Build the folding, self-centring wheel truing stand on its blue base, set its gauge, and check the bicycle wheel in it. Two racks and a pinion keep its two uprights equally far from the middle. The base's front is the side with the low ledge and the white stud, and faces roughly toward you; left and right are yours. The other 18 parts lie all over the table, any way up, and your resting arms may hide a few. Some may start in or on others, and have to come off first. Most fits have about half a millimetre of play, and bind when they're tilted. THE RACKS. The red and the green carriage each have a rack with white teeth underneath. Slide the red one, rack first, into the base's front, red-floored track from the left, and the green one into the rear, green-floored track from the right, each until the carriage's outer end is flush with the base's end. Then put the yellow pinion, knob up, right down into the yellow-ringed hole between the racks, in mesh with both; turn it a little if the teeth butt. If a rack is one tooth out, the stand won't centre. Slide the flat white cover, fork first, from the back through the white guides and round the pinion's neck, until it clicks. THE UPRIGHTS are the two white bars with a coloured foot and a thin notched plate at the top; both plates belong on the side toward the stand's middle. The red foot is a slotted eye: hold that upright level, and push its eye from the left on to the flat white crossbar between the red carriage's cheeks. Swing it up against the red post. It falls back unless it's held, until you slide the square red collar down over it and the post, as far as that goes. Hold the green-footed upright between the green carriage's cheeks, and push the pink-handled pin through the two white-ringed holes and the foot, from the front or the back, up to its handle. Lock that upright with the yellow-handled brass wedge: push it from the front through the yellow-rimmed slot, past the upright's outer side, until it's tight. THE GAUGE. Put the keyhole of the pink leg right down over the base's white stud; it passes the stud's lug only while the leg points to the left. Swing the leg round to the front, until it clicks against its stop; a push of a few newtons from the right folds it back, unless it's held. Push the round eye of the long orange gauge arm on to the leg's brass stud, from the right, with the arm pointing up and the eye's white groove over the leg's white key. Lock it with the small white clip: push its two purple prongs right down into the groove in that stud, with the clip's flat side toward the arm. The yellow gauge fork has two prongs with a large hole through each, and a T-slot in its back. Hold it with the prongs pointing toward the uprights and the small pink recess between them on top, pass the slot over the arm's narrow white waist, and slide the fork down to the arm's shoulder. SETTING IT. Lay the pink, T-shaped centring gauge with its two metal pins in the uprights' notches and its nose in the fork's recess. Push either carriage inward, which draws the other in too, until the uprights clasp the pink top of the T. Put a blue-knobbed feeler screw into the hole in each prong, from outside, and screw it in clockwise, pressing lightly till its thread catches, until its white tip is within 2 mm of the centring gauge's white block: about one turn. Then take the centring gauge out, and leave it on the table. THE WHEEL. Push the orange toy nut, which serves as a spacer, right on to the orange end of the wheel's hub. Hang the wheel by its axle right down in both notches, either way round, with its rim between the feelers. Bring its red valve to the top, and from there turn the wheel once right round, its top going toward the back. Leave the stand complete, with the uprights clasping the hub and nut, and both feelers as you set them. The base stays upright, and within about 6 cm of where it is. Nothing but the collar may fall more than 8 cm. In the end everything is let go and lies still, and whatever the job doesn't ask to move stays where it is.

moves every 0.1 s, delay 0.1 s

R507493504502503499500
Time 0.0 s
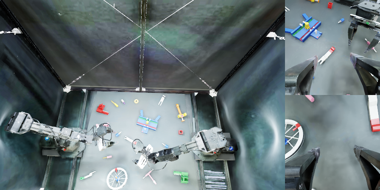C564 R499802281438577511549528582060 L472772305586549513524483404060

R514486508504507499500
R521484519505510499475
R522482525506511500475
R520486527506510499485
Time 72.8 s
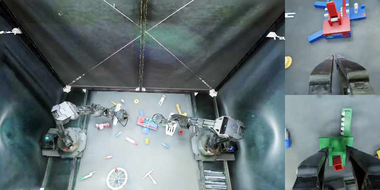C564 R560806329502600499530500595028 L491809349585553495480522405000

R490503502 L515511500483507490500
R493501501 L515511499483508490500
R494500501 L514509498485508491500
R494500500 L509505499490506494500
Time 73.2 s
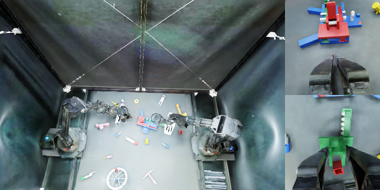C564 R559807329501600499530500595028 L496814348588541477473505404000

R494500501 L509502500495503497500
R496501500 L510501500
R497500500 L510501499
R498500500 L510501497
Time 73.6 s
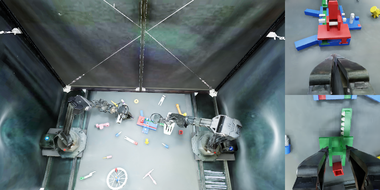C564 R558807329501600499530500595028 L498815348588538473471501404000

L511500496
L511500496
L510500497
L508500498
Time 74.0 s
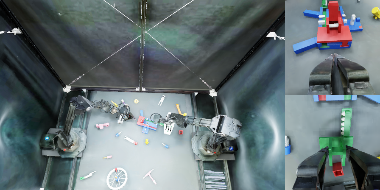C564 R558807329501600499530500595028 L500815347588538473471501404000

L505499498
L503499499
L503500498
L503500498
L503500498
L502500498
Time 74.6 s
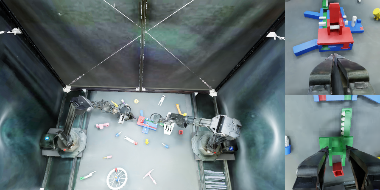C564 R558807329501600499530500595028 L501815347589538473471501404000

L501499499
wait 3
R497500500 L502499499
R494500501 L504499499
R493501502 L506498498
R492501502 L506498499500499499500
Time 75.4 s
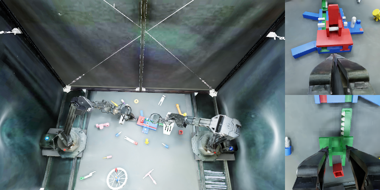C564 R556807329500600499529500596028 L503815346588538473470501405000

R496501501 L506498499
R498499501 L506498500
L504499501
L502500502
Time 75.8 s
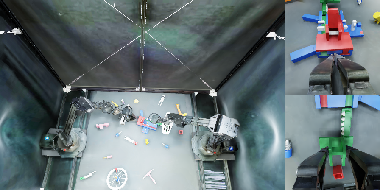C564 R555807330501600499529500596028 L504815346589538473471501404000

L502499501
L502499501
L502498501
hold
L501499500
L502498501
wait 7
R500501500
R499500501501501501490
R499501501
hold
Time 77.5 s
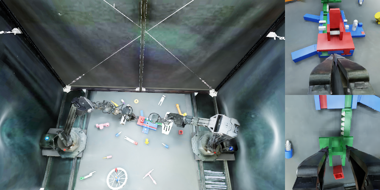C564 R555807330500600500530500595028 L504815346589537474471501404000

R499500500
R498500501
R497501501
R496500501
R496500501
